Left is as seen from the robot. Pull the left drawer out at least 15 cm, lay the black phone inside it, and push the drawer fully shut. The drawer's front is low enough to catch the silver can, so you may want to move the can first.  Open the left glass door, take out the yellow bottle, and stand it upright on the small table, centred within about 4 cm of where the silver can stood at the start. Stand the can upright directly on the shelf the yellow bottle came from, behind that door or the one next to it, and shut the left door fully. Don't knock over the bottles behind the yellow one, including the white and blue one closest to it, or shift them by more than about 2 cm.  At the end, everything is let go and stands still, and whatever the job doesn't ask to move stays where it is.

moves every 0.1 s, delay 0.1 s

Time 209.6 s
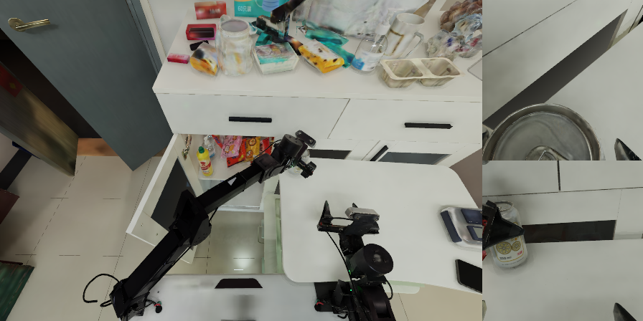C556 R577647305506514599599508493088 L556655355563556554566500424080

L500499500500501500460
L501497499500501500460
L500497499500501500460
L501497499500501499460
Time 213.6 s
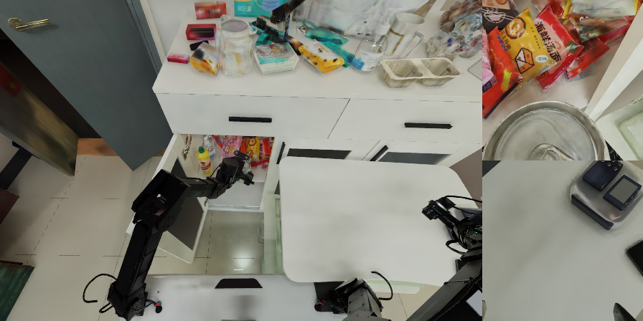C556 R635627283554573541556505417088 L502691363543559568584500446065

R512502488497507505500 L499503523505498496490
R516502484497509506500 L500502531506497495490
R520503480496511507500 L499508534505497496490
R512502486497507505500 L498504524504498497490
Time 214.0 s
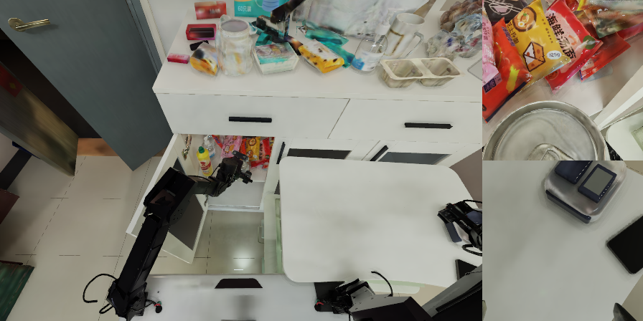C556 R643628277553579531545505411088 L500702371540559570586500450065

R511502487498507504500 L498501525504498497490
R515502485497509505500 L499500533504497497490
R519503482496511507500 L499503538504497497490
R511502487497508505500 L498500527503498497490
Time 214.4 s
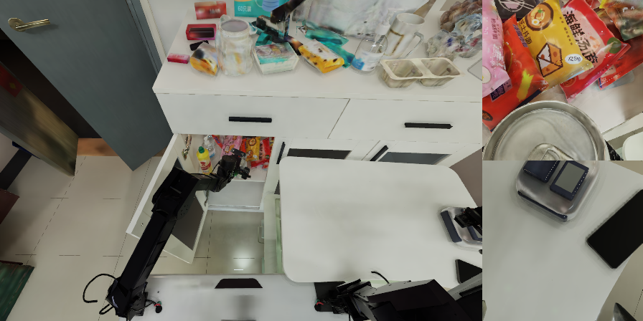C556 R648629273551583524537504407088 L498708379538559572588500453065

R509502487498507505500 L496504525503498498490
R513501485497508505500 L498507529503498497490
R514503485497509505500 L500507529503498497490
R512503485497509506500 L501513520503499497490
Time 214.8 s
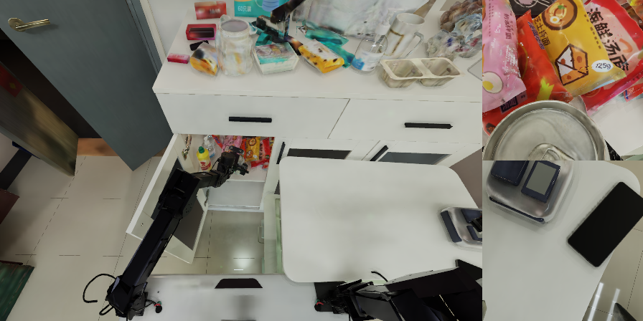C556 R655629268548586516527503404088 L495715388535559573590500456065

R512502485497509506500 L501518515504499497490
R510502487497507505500 L502519510504500497490
R505501491498505504500 L503513508504500497490
R502500494499504502500 L504500509505500497490
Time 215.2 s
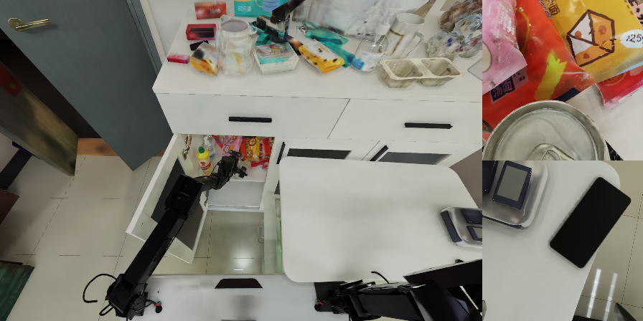C556 R661631263544590507516500401088 L494728392534560573591500458065

R499500496 L502504503501500499490
R498500497 L500509499
R498500498 L498512497497500501490
R498500498 L497515495496500501490
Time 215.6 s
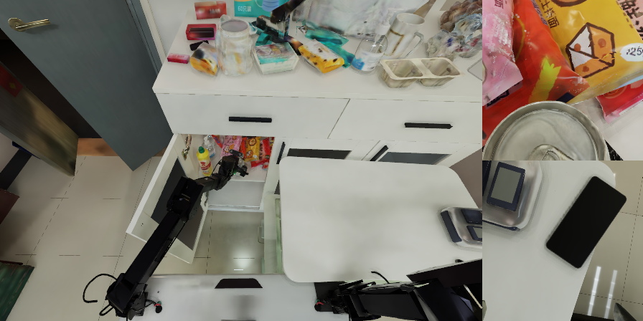C556 R662631262543590506514500401088 L495729394535556575591500458065

R498500498 L496516493496500502490
R498500498 L495518492495500502490
R498500498 L495521491494500503490
R498500499 L494524489493500503490
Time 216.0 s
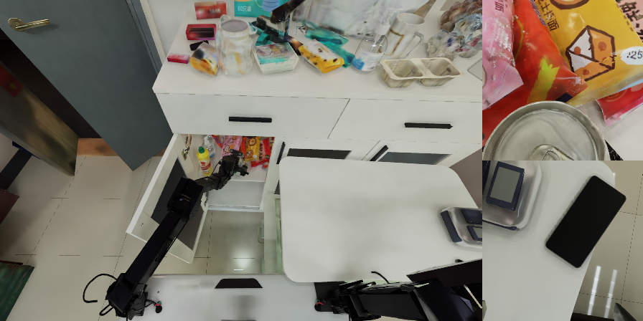C556 R662631262543590506514500401088 L495729395535556575591500458065

L493526487492500503490
L493526487492500503490
L494525487493500503490
L494525486493500503490
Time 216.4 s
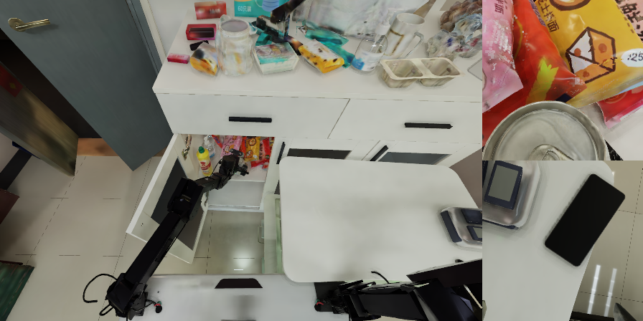C556 R661631262543590505513500401088 L495729395535556575591500458065

L493525487493500503490
L492525487493500503490
L493525487492500503490
L493525487493500503490
L493525486493500503490
L493525486493500503490
L493525486492500503490
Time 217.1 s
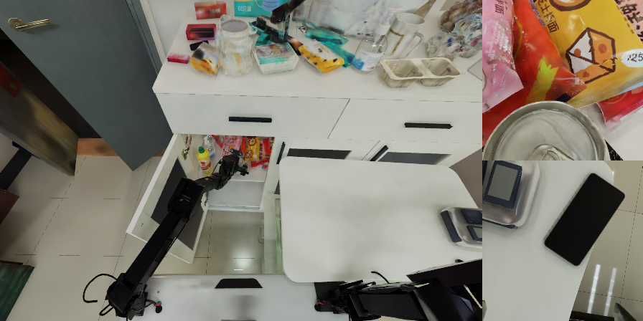C556 R661631262542590505513500401088 L495729395535556575591500458065

L493525486492500504490
L493525486492500504490
L493526487492500504490
L500500500500500500490
hold
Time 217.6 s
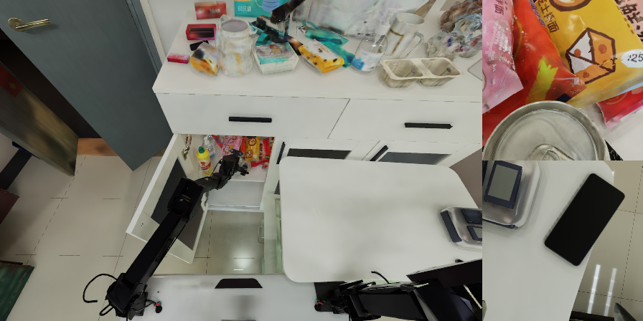C556 R661631262543590505513500401088 L495729395535556575591500458065

L499504498
L499503498
L499503498499500500523
L499504498499500500523
L499504498499500500519
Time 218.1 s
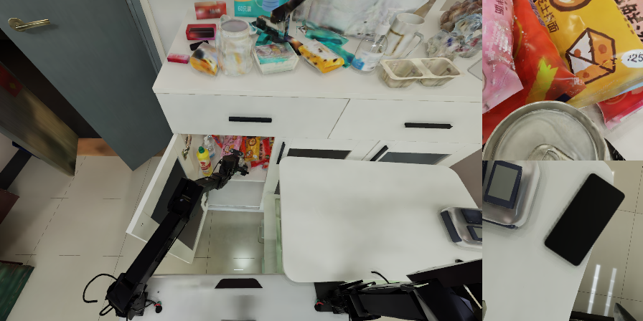C556 R661631262543590505513500401088 L495729395535556575591500458068

L499503499
L499502499
L499502499
hold
L494494488
L489486478
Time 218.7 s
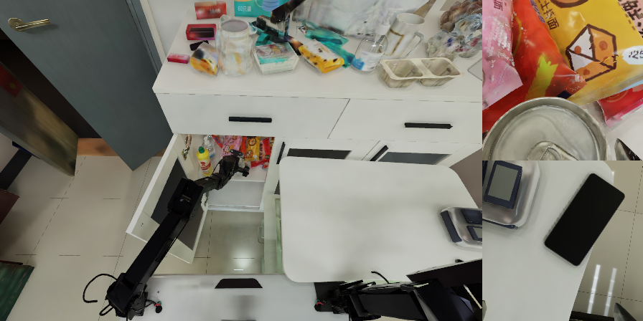C556 R661631262543590505513500401088 L495730393535557574591500458087

L488473477
L490463481505500498500
L494470486505500498500
L494473484504501500500
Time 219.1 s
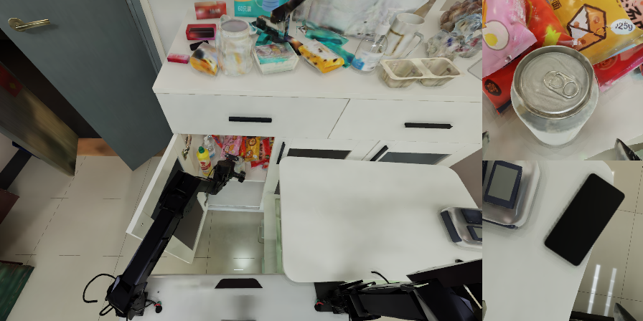C556 R661631262543590505513500401088 L490724383534558574591500458087

L493472479504503502500
L494469482505503502500
L497465483507504503500
L498465481508506504500
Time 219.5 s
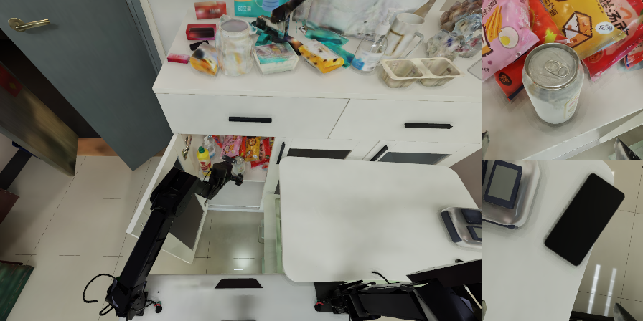C556 R661631262543590505513500401088 L487715375535558574590503456087

L499463480509507505500
L500474489507505504500
L501474488507505504500
L498471482507506506500
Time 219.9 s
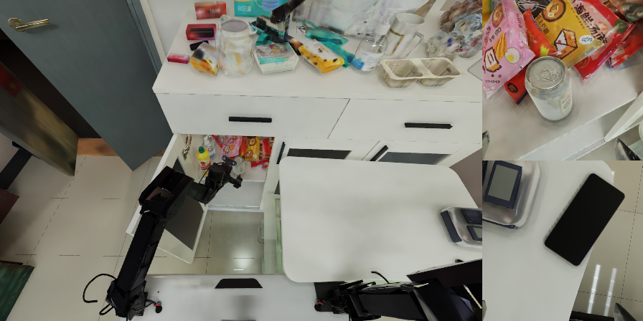C556 R661631262543590505513500401088 L487706369537554576586510450087

L499464480508507506500
L500472489507505504500
L500474488507505505500
L498472483507506507500
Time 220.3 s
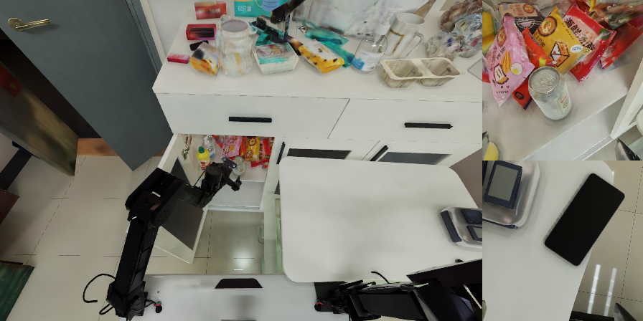C556 R661631262543590505513500401088 L487695362539552576581520445087

L500464481509507508500
L500474488507505505500
L499476489507505506500
L498472485507506509500
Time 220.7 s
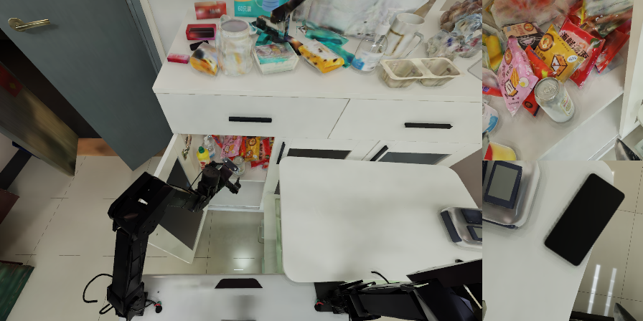C556 R661631262543590505513500401088 L487685356541548577575531441087

L499465485509506510500
L501464486510507511500
L499467486509507512500
L499473489508506511500
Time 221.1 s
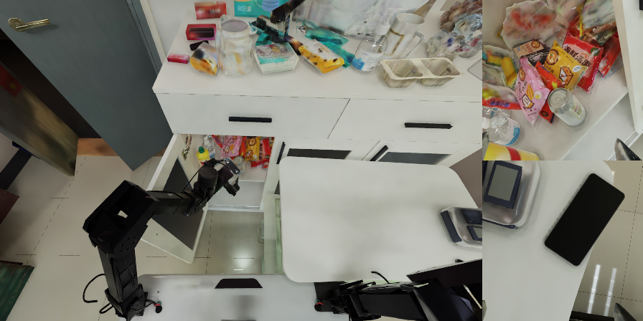C556 R661631262543590505513500401088 L487672351542545579565546439087

L500472491509506512500
L500469491510506514500
L500475494508505510500
L500474495508505511500
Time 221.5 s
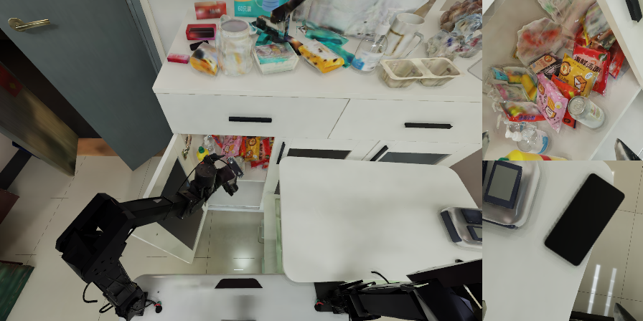C556 R661631262543590505513500401088 L488661348542542580554560440087

L501469494509506513500
L501472496508505510500
R505506498500504501500 L501472496509505511500
R509511496500508501500 L501471494510505514500
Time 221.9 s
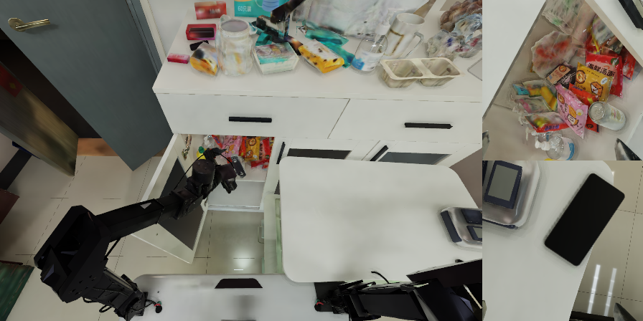C556 R661631262542590505513500401088 L489649346542539582540573444087

R509511496500507501500 L502474495508504510500
R512515495501509502500 L501472496509505510500
R516521493501513502500 L500469495510506513500
R514517494500511502500 L501473496508505510500
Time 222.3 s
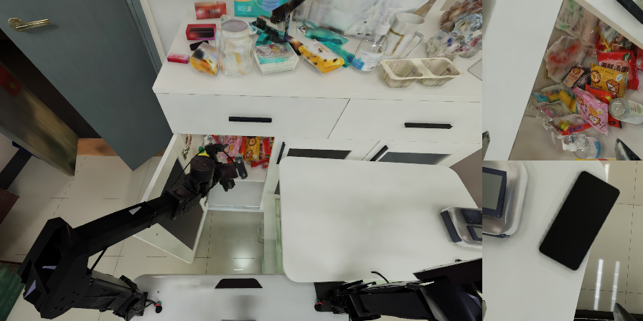C556 R664634261541591502504500400088 L489641345542537583527582449087

R514517494500512502500 L502471496509505510500
R517520493501514502500 L501470495510506513500
R514516494501511501500 L501474496508504510500
R515516493501512501500 L504475501510504510500
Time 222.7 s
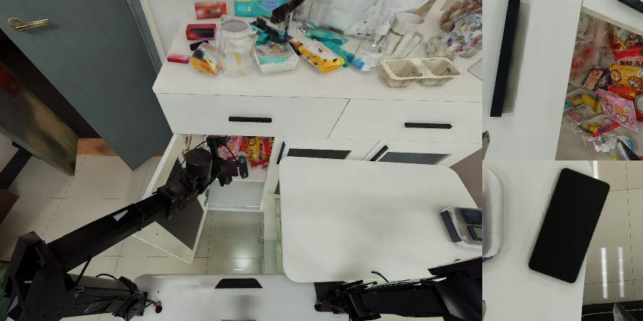C556 R670643258537593495487500401088 L490627343543533584510591459087

R518519492501514501500 L507476504513505512500
R518522491500515502500 L511482512515504509500
R514517493500513502500 L512492518515502505500
R511511495500509501500 L509497516511501503500
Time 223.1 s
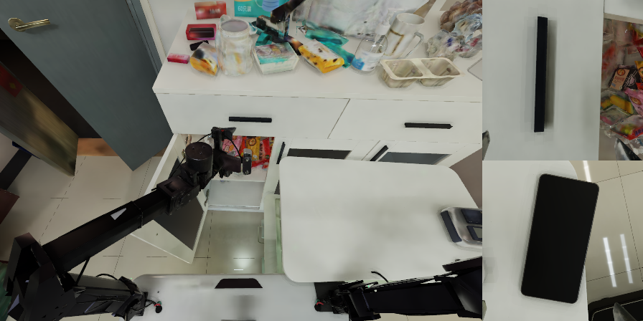C556 R675649256534594490472500404088 L493620345545527585498596471087

R508509495500507501500 L507495513509500500500
R506508496500505501500 L507494512509500499500
R505507497500505500500 L506497511507500499500
R504506497500504500500 L504497509506500499500
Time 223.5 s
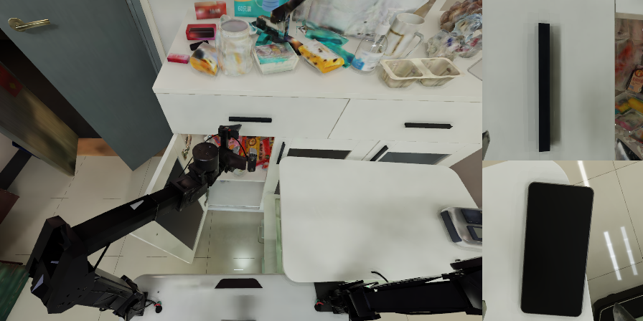C556 R678653255531594487463500407088 L497621351545518587494598482087

R504505497499503500500 L503495507505500499500
R504505497499503501500 L503495507505500499500
R504505497499503501500 L503497507505500499500
R503506497500503501500 L503498508505500499500
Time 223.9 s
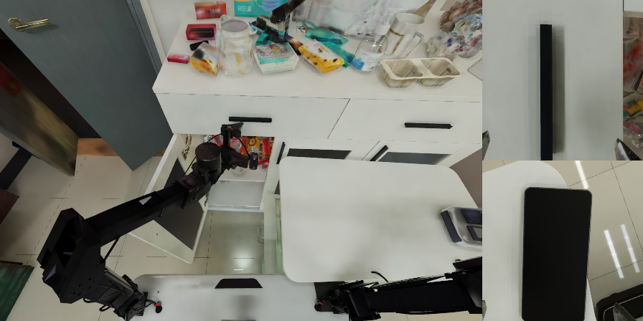C556 R680654255531594486459500409088 L498622354545514588495599487087

R501505497 L502497505504500499500
R501503498 L501495502
R501502499 L501495501
R500502499 L500496501
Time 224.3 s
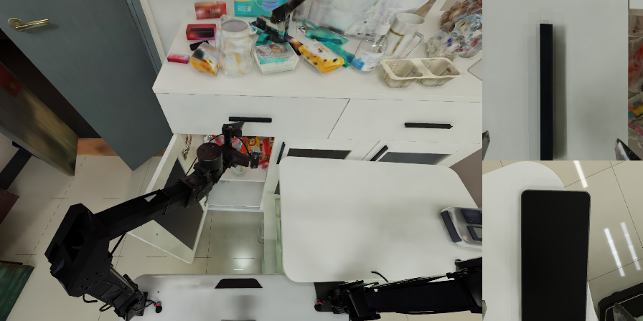C556 R681655254530594486457500410088 L499622355545511589495599490087

R500502499 L500497501
R500502499 L500497500
R500502499 L500497500
R500502499 L500497501
R500502499 L500497500
L500497500
L500497501
L500497500
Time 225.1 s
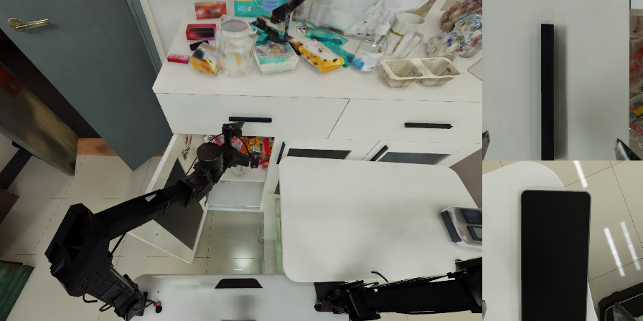C556 R681655254530594486457500410088 L499622355545511589495599490087

L500497500
L500497500
R503512498 L505497510501500500465
R507523496 L510497519501500500465
R509530496 L511500521500501500478
R508527497 L510504518499501501495
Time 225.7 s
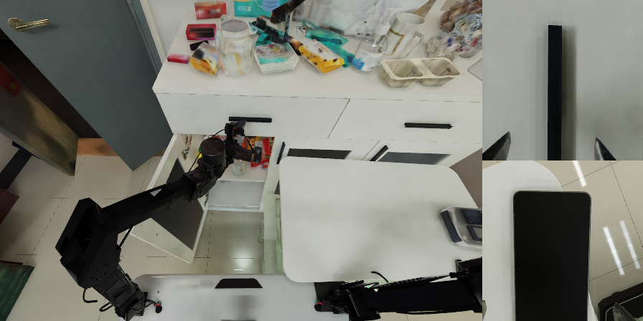C556 R682661253529595485456499410088 L501620360544510589496600491055

R508521499 L509503515
R505511500 L506501509
R503510501 L505501507
R502511501 L505500508
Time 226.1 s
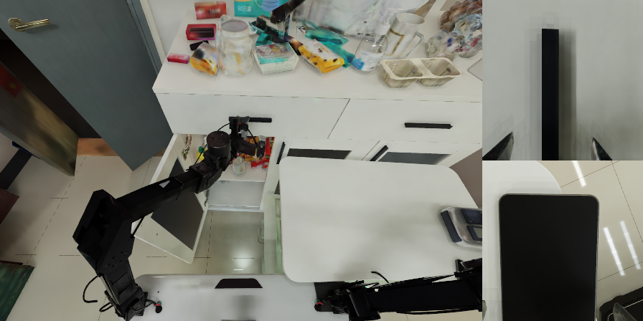C556 R684668252529594485456499410088 L504621365544510589495599491053

R501512501 L505502508
R501510501 L504502507
R501507501 L503501505
R501507501 L503501505
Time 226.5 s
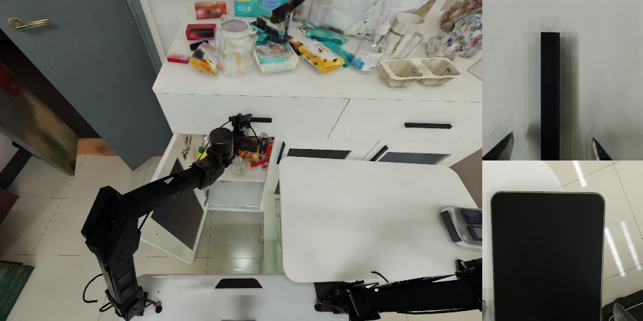C556 R684671252529594485456499410088 L505621368544511589495599491053

R500508501 L503501505
R500509501 L503501505
R500507501 L503501504
R501504501 L501501502
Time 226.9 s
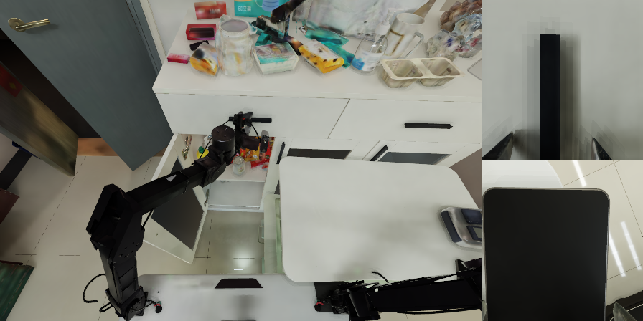C556 R684674252530594485456499410088 L506621370545511589495599491053

R500503501 L500501502
R499503501 L499501502
R499503501 L499501502
R499503501 L498501502
R499503501 L498501502
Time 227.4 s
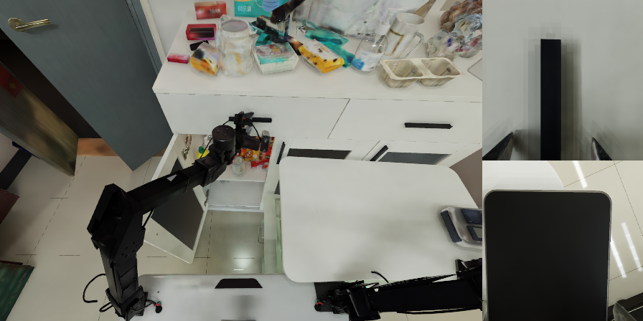C556 R685674252530594485456500410088 L507621370545511588495599491053

R499503501 L498501502
R498503501 L498501502
R498502501 L498501502
R498502501 L498501502
R498503501 L498501502
R498503501 L498501502
R498502501 L498501502
